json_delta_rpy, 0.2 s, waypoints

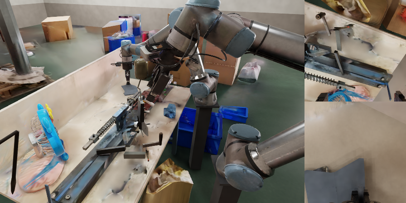R 578 -467 56, -1 8 -100, 13 -99 -8, 9. L 376 361 414, 47 -1 -88, 0 100 -1, 87. Camera 350 918 717, 2 -86 -51, -100 -3 1

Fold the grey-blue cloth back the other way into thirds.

{"right": {"position": {"x": -4.3, "y": 34.0, "z": 21.8}, "rotation": {"roll": -7.5, "pitch": -0.8, "yaw": 0.0}, "grip": 0.00}}
